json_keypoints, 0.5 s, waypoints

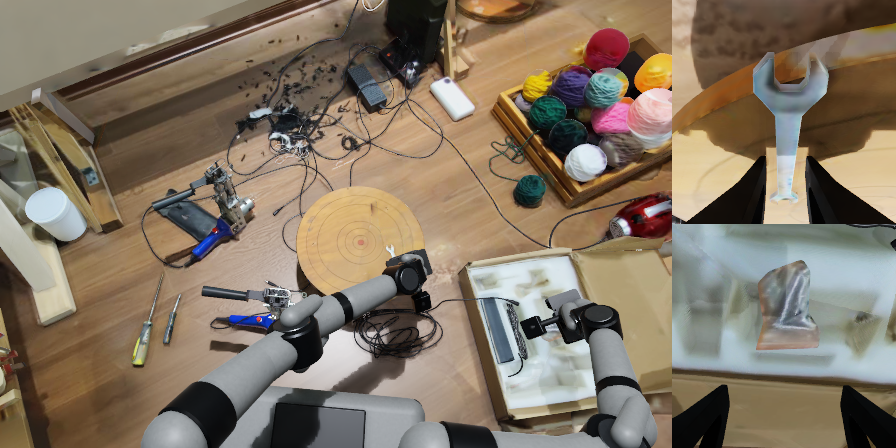R 371 -563 216, 10 -26 -96, 94 33 0, 59. L 506 -181 159, 36 16 -92, -40 92 0, 21. Camera 61 -25 1324, 43 1 -90, 6 -100 1
{"right": {"points": [359.8, -531.2, 330.8, 333.8, -576.0, 215.5, 408.7, -549.9, 215.8]}, "left": {"points": [462.1, -200.2, 269.5, 497.3, -162.4, 159.2, 513.8, -200.1, 159.2]}}

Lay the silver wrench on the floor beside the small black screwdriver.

{"right": {"points": [359.6, -531.0, 331.1, 333.1, -576.0, 215.8, 409.0, -549.5, 216.0]}, "left": {"points": [457.6, -196.6, 288.2, 495.9, -168.4, 177.6, 503.8, -186.8, 177.5]}}
